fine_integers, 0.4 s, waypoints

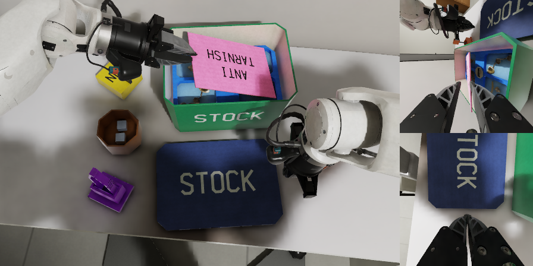R 327 -156 56, -3 14 -99, 99 16 0, 0. L 507 76 201, 13 -87 -47, -7 47 -88, 19. Camera 88 12 787, 39 4 -92, 9 -100 0
32715,-15626,5555,-19633,-23082,-1329,0,50711,7550,20121,-1939,26263,-15750,1935

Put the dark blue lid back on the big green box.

32703,-15628,5554,-19627,-23080,-1332,0,50459,8373,20603,-1898,26275,-15723,1960
